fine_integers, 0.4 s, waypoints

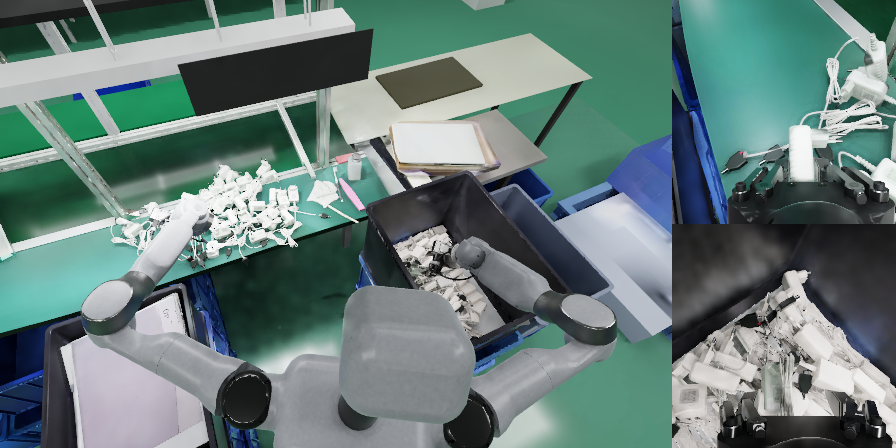R 565 -254 -54, 32 27 -91, 94 -21 27, 67. L 447 688 59, -5 64 -77, 100 6 0, 24. Camera -93 48 1134, 56 3 -83, 10 -99 3
56497,-25375,-5367,-23505,-19706,-6752,6732,44744,68767,5938,-17505,-18645,-6316,2405

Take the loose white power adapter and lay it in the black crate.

56069,-23367,5360,-20057,-23174,-11306,6786,44278,66521,14266,-18402,-16731,-8132,0
